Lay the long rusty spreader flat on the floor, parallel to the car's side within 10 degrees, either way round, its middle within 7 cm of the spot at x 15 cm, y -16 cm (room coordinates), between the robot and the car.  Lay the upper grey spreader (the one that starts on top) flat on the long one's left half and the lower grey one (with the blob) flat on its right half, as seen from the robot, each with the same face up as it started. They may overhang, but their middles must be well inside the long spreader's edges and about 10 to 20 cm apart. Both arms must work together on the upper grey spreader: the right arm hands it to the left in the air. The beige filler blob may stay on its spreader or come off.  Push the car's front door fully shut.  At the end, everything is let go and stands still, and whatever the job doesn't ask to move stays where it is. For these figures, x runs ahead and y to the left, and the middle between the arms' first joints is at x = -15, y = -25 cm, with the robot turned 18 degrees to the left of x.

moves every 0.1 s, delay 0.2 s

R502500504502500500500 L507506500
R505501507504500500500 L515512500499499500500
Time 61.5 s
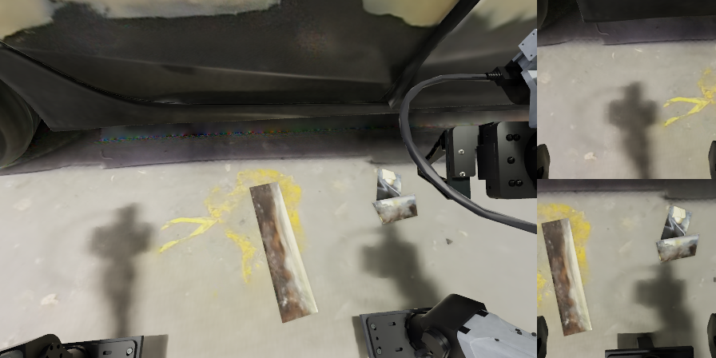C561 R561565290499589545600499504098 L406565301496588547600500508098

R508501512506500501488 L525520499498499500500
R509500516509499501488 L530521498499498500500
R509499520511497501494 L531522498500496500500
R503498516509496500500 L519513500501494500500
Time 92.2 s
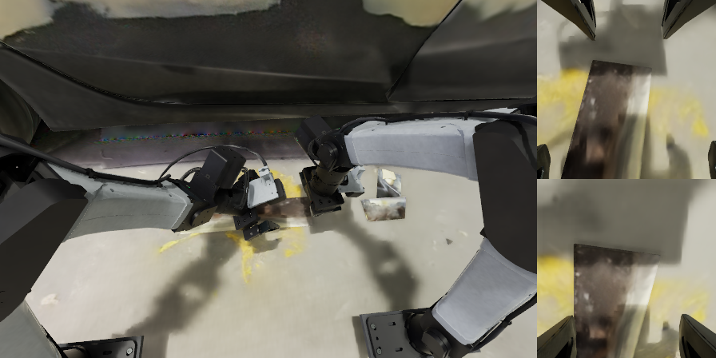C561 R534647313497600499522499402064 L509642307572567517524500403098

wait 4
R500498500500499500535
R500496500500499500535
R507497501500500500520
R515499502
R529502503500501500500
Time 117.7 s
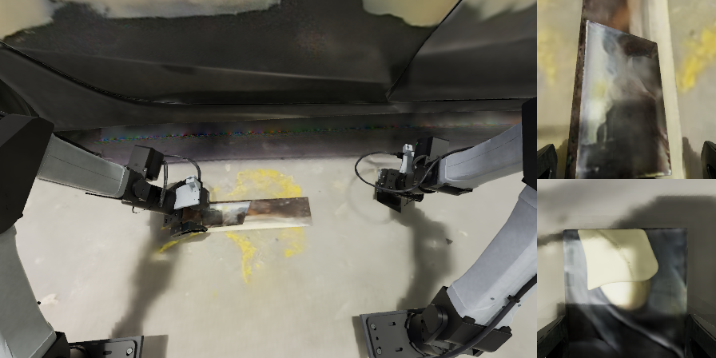C561 R600668335511592537596500473072 L466658310569572505508499400089

R500479501 L495489501
R500476503 L497490503
R502473509505500499500 L497490505503500499500
R503471515508500498500 L497489506504500499500
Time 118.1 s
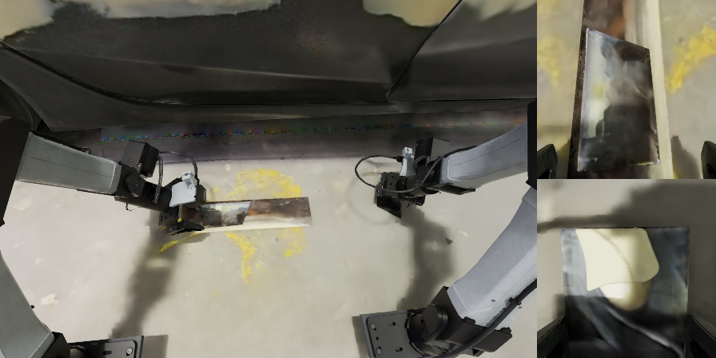C561 R599667329508595529596500473072 L465656309569573503508496400089

R504469519509500498500 L498490506504500499500
R505469521510500498500 L499492505
R505469521510500498500 L500496502
R505471523511500497500
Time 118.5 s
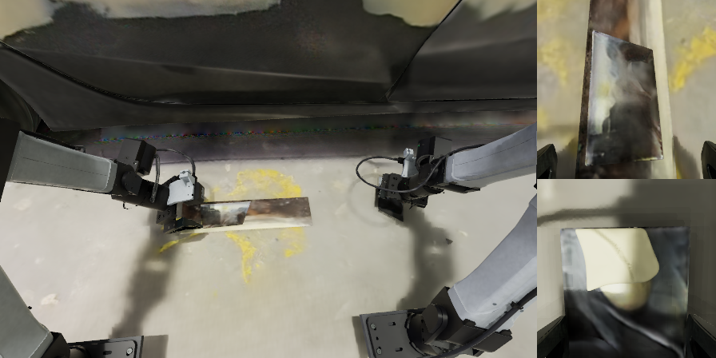C561 R598665327508596527596500473072 L464654311569572505508500400089

R505473524511500497500
R505476524511500497500
R506477524511500497500
R506476524511500497500
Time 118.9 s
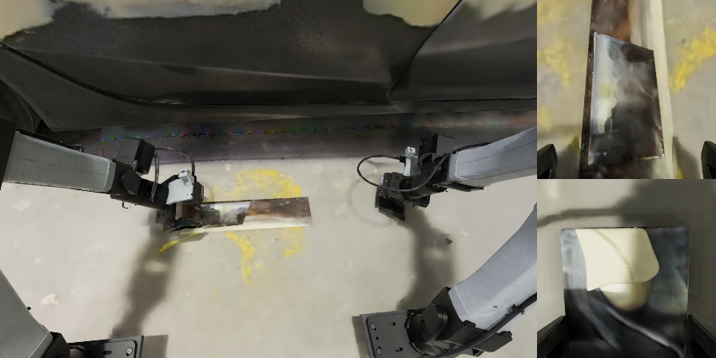C561 R598664327508596527596500473072 L464654310569572505508500400089

R506476525511500497500
R505479523511500497500
R505485519509500498500
R504491514506500499500
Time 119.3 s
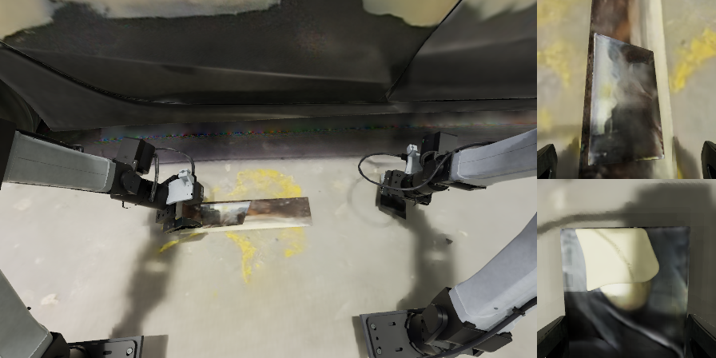C561 R599659330509594532596500473072 L464653310569572505508499400089

R502496508
R501498505
hold
hold
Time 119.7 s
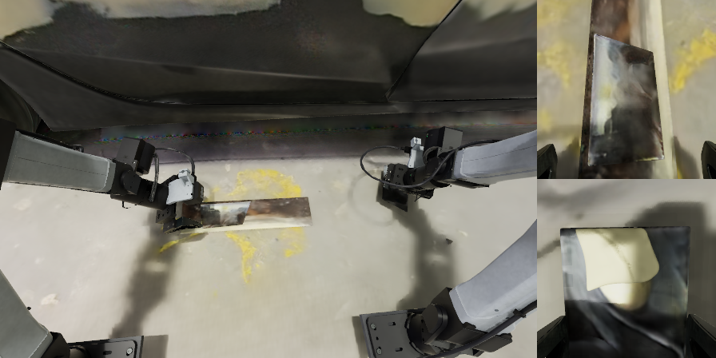C561 R600658333510593536596500473072 L464653310569572505508499400089

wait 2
R494499498499497500500 L497496500
R489498497499494500500 L494492500
R478495495499487500500 L487482499
R468493491499480500500 L482473499
R458494487498474500500 L478467497
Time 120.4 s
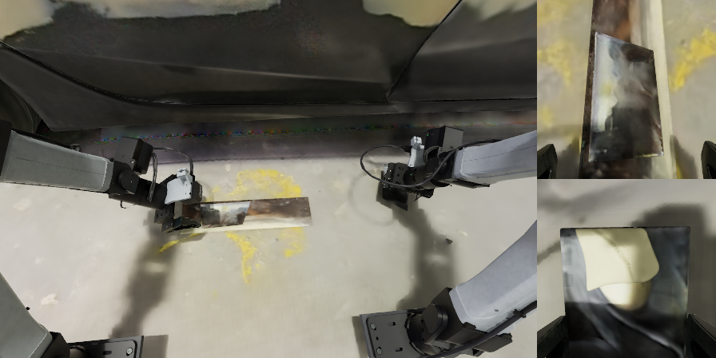C561 R598656334509592538597500478072 L462651311569572506509500400089

R455496482497472500500 L477466495
R455499480496472500500 L477468490497503500500
R456500479496471500500 L478470487496503500500
R456501480496471500500 L483476486496503500500
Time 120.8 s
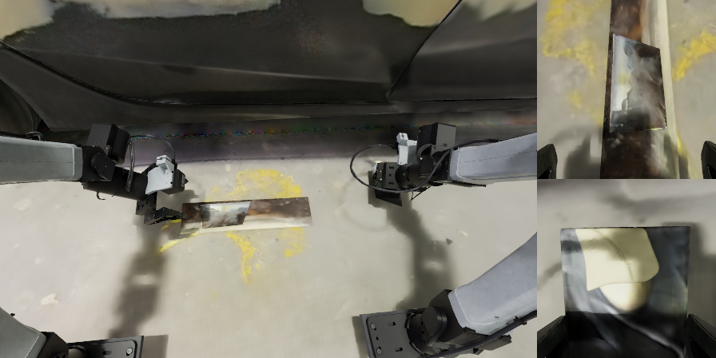C561 R586653333499591541600500503072 L453639313569572509511503401089

R456503479496471500500 L489482486496503500500
R456503478496471500500 L496490488496503500500
R456504477495471500500 L499496491497503500500
R456504477495471500500 L501499493497502500500
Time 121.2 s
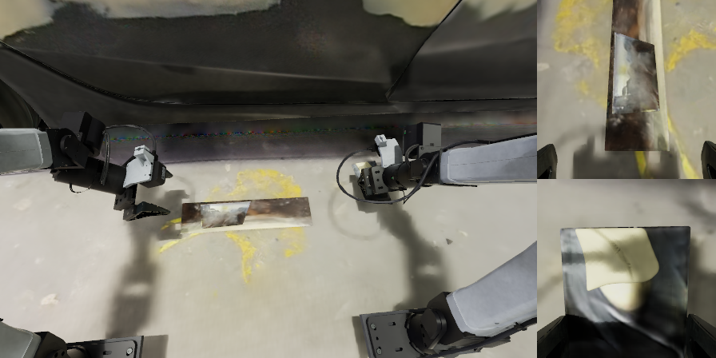C561 R575651331490591540596499527072 L449634311569572508510501400089

R457504477496471500500 L501499495
R457504479496471500500 L500499497
R458503480497471500500 L500499498
R458502481497471500500
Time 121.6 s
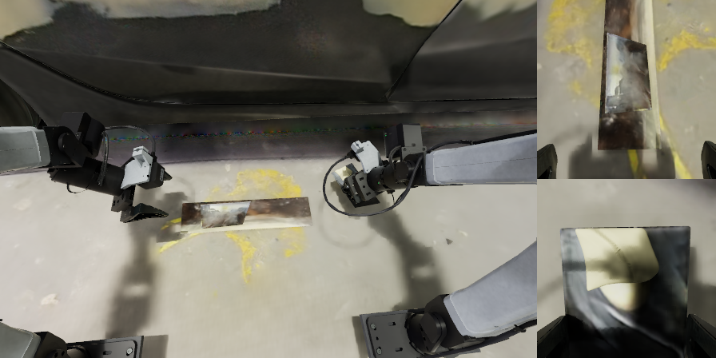C561 R561651327479592533583500555072 L449634310569572506508500400089

R458502483497471500500
R458504483497471500500
R459507481496471500500
R460512478494471500500
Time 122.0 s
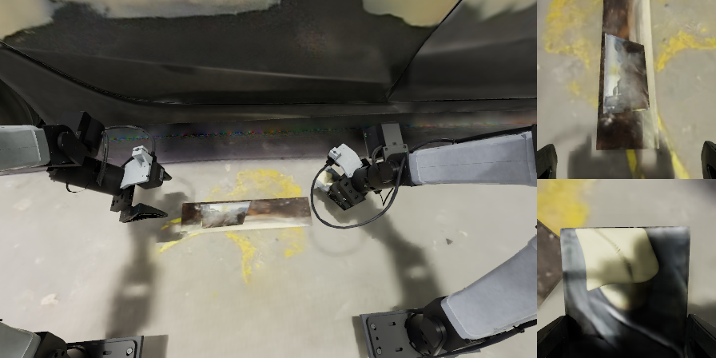C561 R548649326470591528565498576072 L449633310569572505508499400089

R461514476493471499500
R461515475493471499500
R461514475494471499500
R462516475494471499500
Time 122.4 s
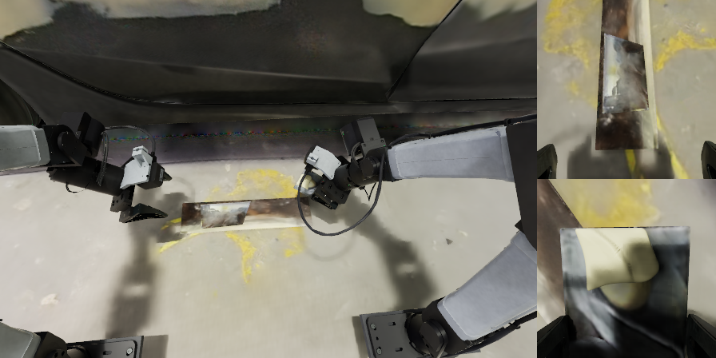C561 R535650324464591519542497591072 L449633310569572505508499400089

R463517475494472498500
R464518474493472498500
R467518474493473498500
R477516476493479498500
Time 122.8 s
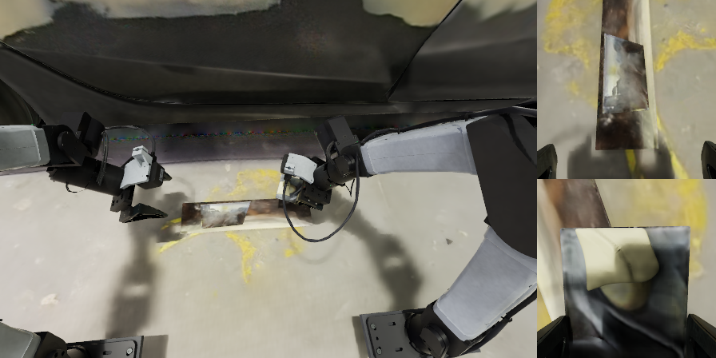C561 R524652322461592511520496598072 L449633310569572505508499400089

R485520477493484498500
R491523478493487498500
R492526479492489498500
R493525480493490498500
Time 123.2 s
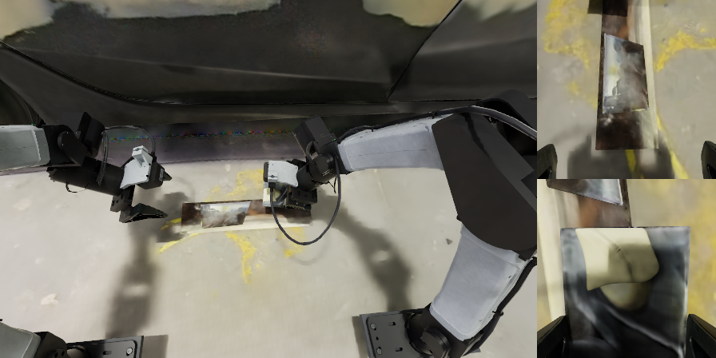C561 R517655320461592504502497600072 L449633310569572505508499400089

R495519482493492499500
R497517484494494499500
R498517485494495499500
R499519485494496499500
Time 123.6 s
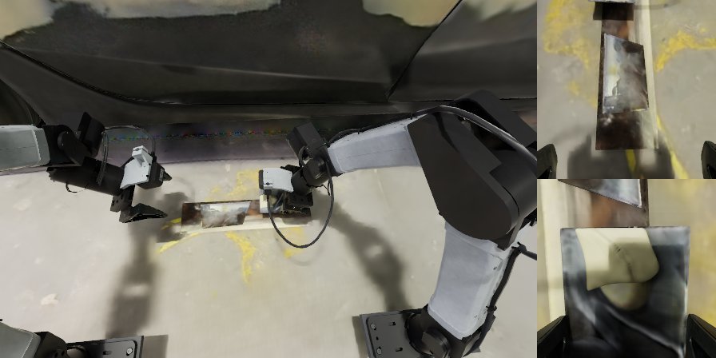C561 R515657319461592501497498600072 L449633310569572505508499400089

R499521485494497499500
R499520485494497499500
R499517485494497499500
R500515485494497499500
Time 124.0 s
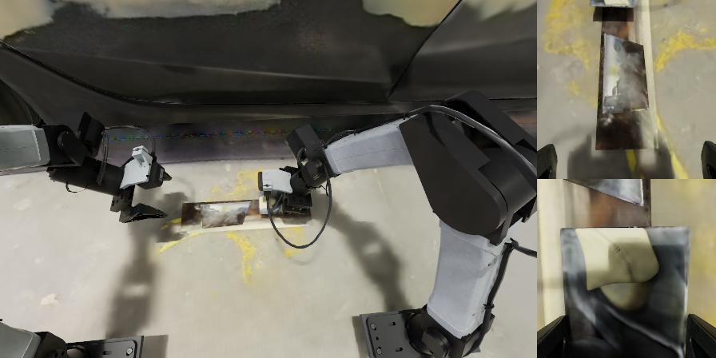C561 R515660319461592500496498600072 L449633310569572505508499400089

R500513485494497499500
R500512485494497499500
R500512485494497499500
R500512485494497499500
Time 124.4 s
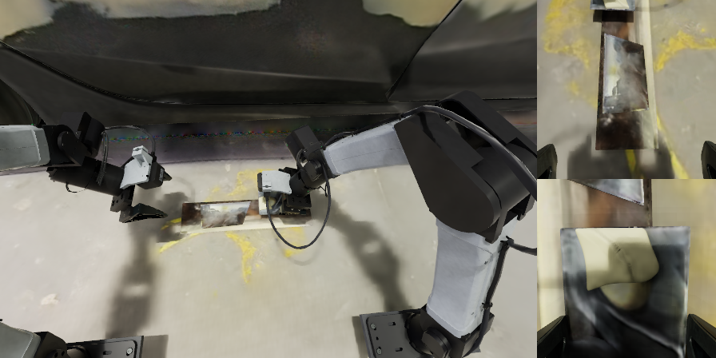C561 R515661319461592500496498600072 L449633310569572505508499400089

R501511486495498499500
R501506489496498500500
R502502493
R502502495
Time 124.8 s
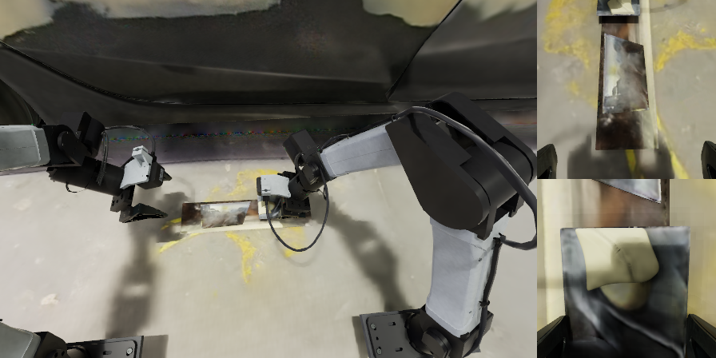C561 R514663316461592496493501600072 L449633310569572505508499400089

R503502496
R503502497
R503502497
R503502498
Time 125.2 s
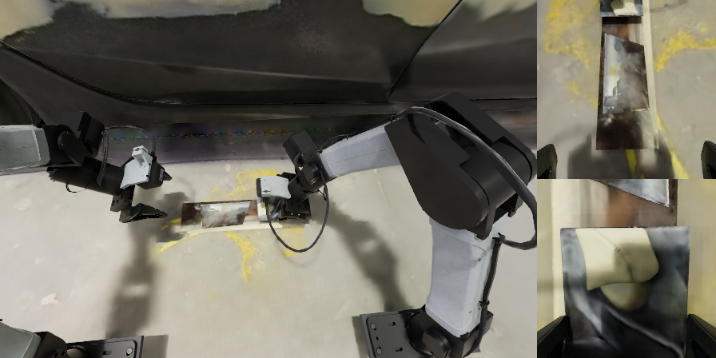C561 R514663316461592495493502600072 L449633310569572505508499400089

R502501499
R501500500
hold
hold
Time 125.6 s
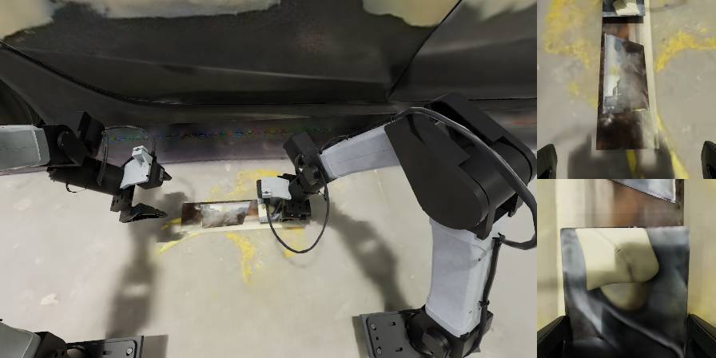C561 R515664315461592494493503600072 L449633310569572505508499400089

R501505499
R501510497501501499500
R500512497
R499511500
R497506504
R497504504
R497503504502501500521
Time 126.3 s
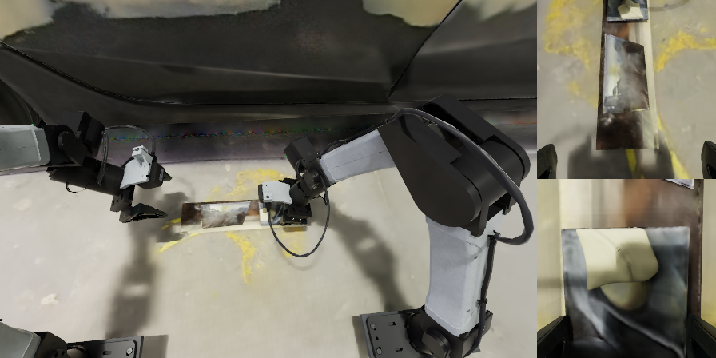C561 R516667313462592494493504600072 L449633310569572505508499400089

R497502503502501500521
R498501503502501500514
R499501503
R502491502
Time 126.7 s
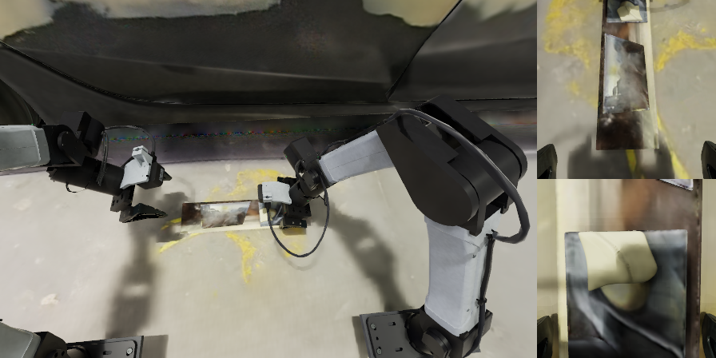C561 R515667314461592494493503600092 L449633310569572505508499400089

R504481502
R517462502
R528443505
R534434507
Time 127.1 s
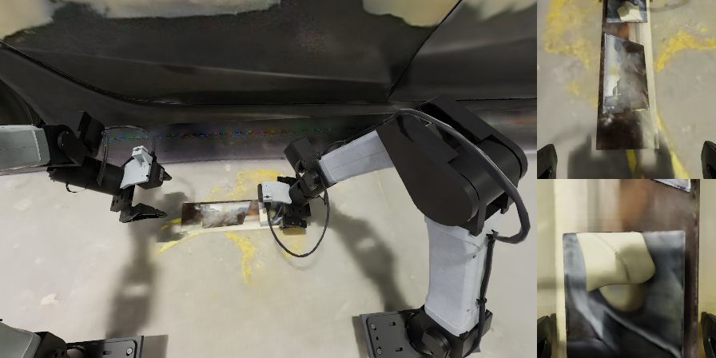C561 R516665313461592493493504600092 L449633310569572505508499400089

R536437507
R525460499
R514479493497497499500
R505489495498497499500
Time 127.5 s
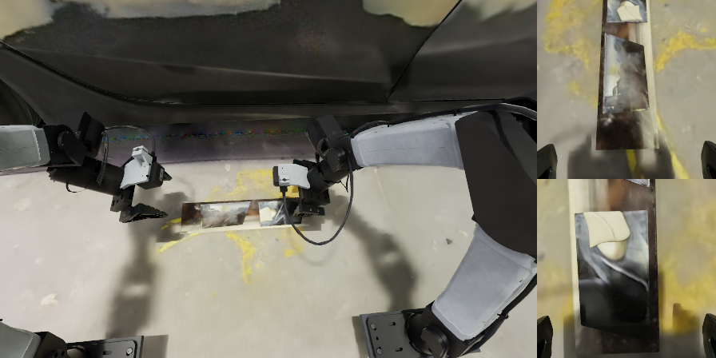C561 R526648316461592497496501600092 L449633310569572505508499400089

R500490499
R498489503
R498489504502499502500
R498490505502499502500
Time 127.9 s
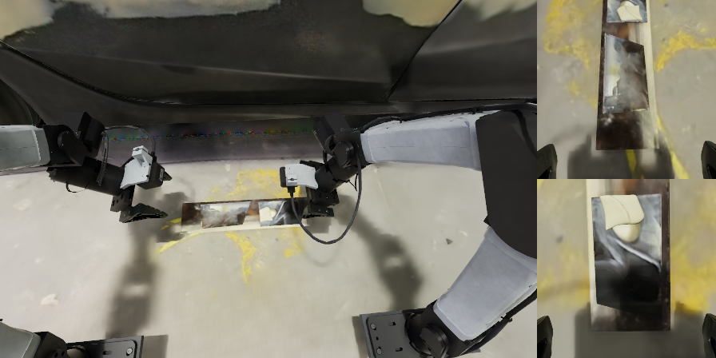C561 R528647314463593494495504600092 L449633310569572505508499400089

R498491503
R498492503
R499495502
hold
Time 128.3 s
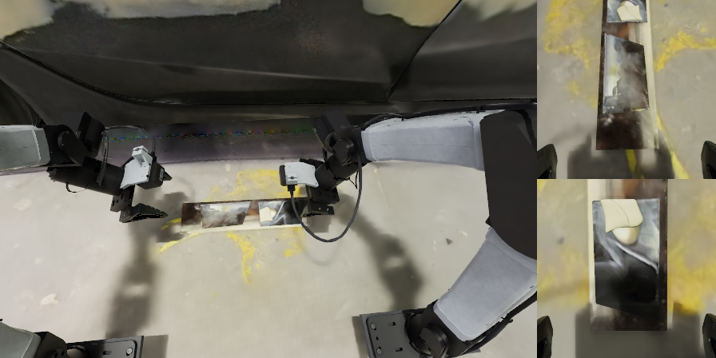C561 R527645315462592495493503600092 L449633310569572505508499400089

hold
hold
hold
hold
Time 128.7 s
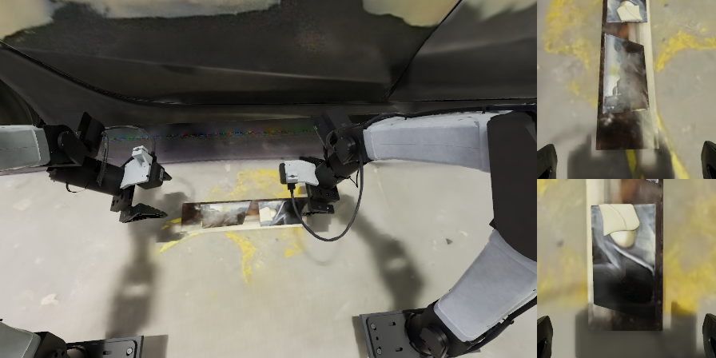C561 R527645315461592495493502600092 L449633310569572505508499400089

hold
hold
hold
hold
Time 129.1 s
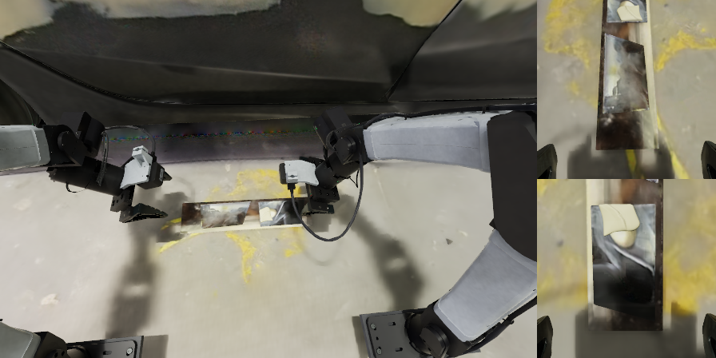C561 R527645315461592495493502600092 L449633310569572505508499400089

hold
hold
hold
hold
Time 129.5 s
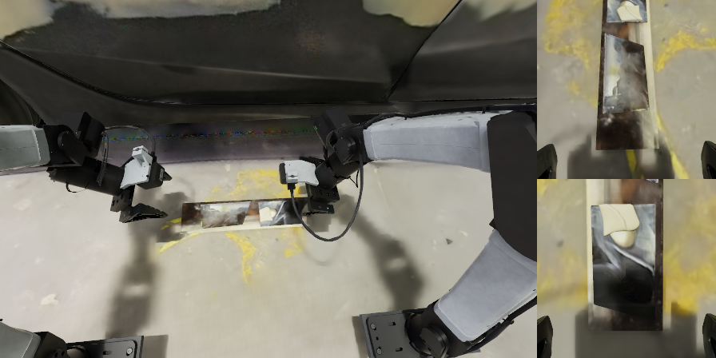C561 R527645315461592495493502600092 L449633310569572505508499400089

hold
hold
hold
hold
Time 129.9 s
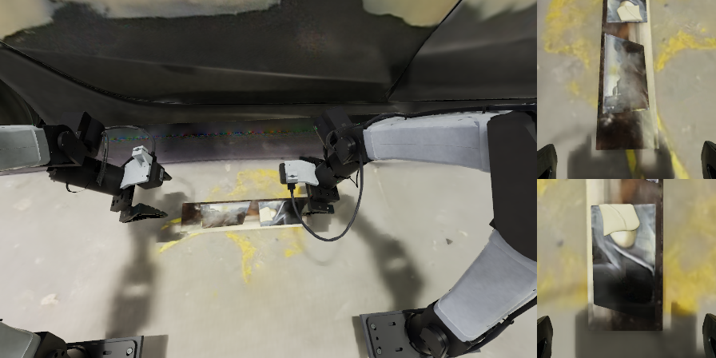C561 R527645315461592495493502600092 L449633310569572505508499400089

done
